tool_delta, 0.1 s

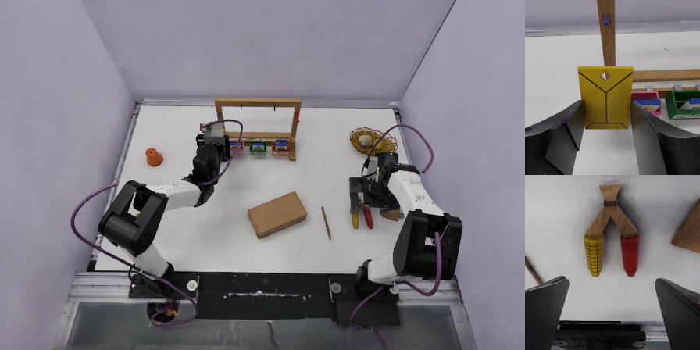R 354 902 386, 1 99 17, 100 0 -4, 90. L -148 817 598, 3 15 99, 100 3 -3, 49. Camera 974, 1 87 50, 100 -1 0

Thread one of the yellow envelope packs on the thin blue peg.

R500500500500500500501 L536500514502514496488
